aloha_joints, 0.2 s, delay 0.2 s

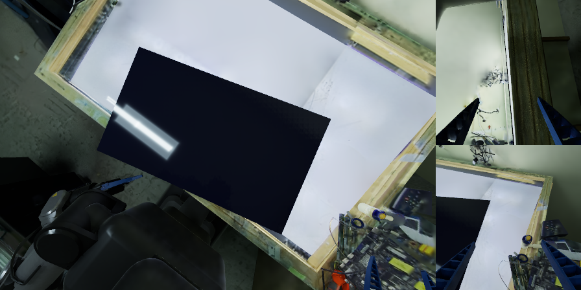R joints 22 -73 -73 -115 73 -81 78, 340 -416 256, 74 31 -59, 38 -93 -1, 101. L joints 75 23 16 -101 -26 -87 140, 24 278 14, 83 -55 -9, -7 5 -100, 88. Camera 351 18 714, -5 10 -99, 58 -80 -11
[1.301, 0.398, 0.288, -1.765, -0.460, -1.517, 2.446, 0.87, 0.385, -1.266, -1.269, -2.012, 1.268, -1.409, 1.369, 1.00]

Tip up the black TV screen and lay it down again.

[1.210, 0.401, 0.267, -1.795, -0.447, -1.449, 2.403, 0.50, 0.495, -1.247, -1.265, -2.006, 1.160, -1.342, 1.220, 1.00]
